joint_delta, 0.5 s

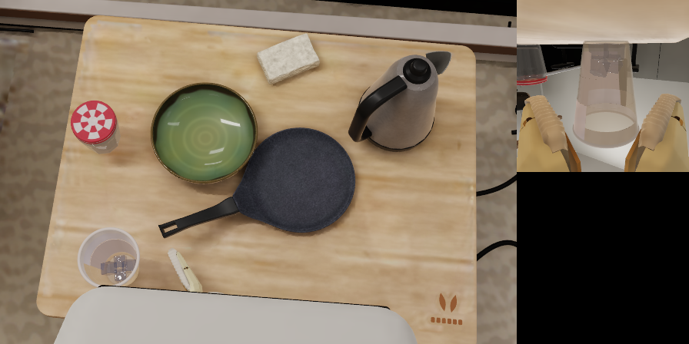R joints -43 83 76 126 -30 -16 -60, 315 166 66, 42 89 -15, -90 43 0, 104. Camera 147 -27 1333, 29 2 -96, 7 -100 0

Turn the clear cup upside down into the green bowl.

R626518496474616414394502
